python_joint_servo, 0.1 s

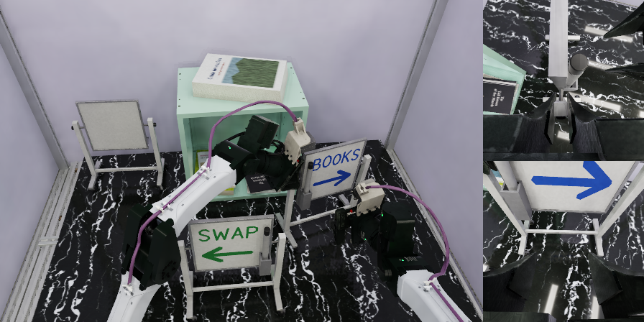R joints -2 49 23 8 -15 -8, 315 -275 160, 93 23 -30, 25 -97 5, 76. L joints -43 129 131 -38 27 18, 391 -153 219, 21 -82 -53, -97 -26 2, 15. Camera -261 44 926, 73 -6 -68, -9 -100 0
right.servo_j([-0.042, 0.860, 0.407, 0.135, -0.268, -0.146])
right.gripper.move(0.076)
left.servo_j([-0.757, 2.260, 2.284, -0.670, 0.475, 0.307])
left.gripper.move(0.015)

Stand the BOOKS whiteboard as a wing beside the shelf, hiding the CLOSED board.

right.servo_j([0.159, 0.709, 0.405, -0.145, -0.015, -0.055])
left.servo_j([-0.752, 2.232, 2.269, -0.679, 0.477, 0.315])
left.gripper.move(0.004)
